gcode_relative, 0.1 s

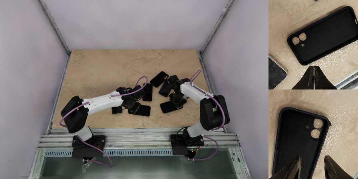R 224 -265 57, -4 -18 -98, -85 -52 13, 29. L 193 30 93, 17 -17 -97, -57 -82 4, 0. Camera -172 34 970, 49 -1 -87, -1 -100 1

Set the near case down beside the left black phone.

T1 G91 G1 X10.5 Y0.3 Z0.8 A0.4 B-0.1 C4.3 S30.3
T2 G91 G1 X4.7 Y9.8 Z-0.3 A0.4 B0.0 C4.0 S40.0
